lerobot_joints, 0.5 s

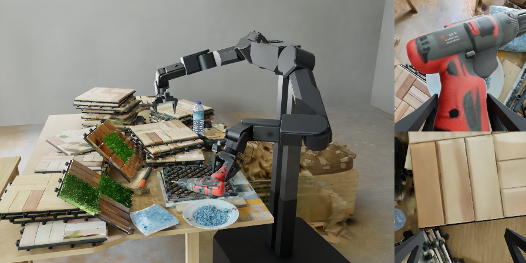R joints -51 61 61 -58 31 75 -45, 388 -490 170, 1 44 -90, 100 -3 0, 100. L joints 21 -53 -41 106 59 63 -49, 423 395 186, 51 23 -83, 43 -90 1, 57. Camera 984 1687 878, -32 -88 -34, -94 34 0
{"right_j1.pos": -50.8, "right_j2.pos": 61.2, "right_j3.pos": 60.6, "right_j4.pos": -57.6, "right_j5.pos": 31.2, "right_j6.pos": 74.8, "right_j7.pos": -44.6, "right_grip.pos": 100, "left_j1.pos": 21.3, "left_j2.pos": -52.6, "left_j3.pos": -40.8, "left_j4.pos": 106.3, "left_j5.pos": 59.3, "left_j6.pos": 62.8, "left_j7.pos": -49.2, "left_grip.pos": 57}

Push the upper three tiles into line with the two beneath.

{"right_j1.pos": -58.0, "right_j2.pos": 60.3, "right_j3.pos": 72.7, "right_j4.pos": -51.8, "right_j5.pos": 35.7, "right_j6.pos": 68.8, "right_j7.pos": -53.8, "right_grip.pos": 99, "left_j1.pos": 20.3, "left_j2.pos": -53.6, "left_j3.pos": -40.7, "left_j4.pos": 107.5, "left_j5.pos": 59.5, "left_j6.pos": 62.5, "left_j7.pos": -49.0, "left_grip.pos": 16}
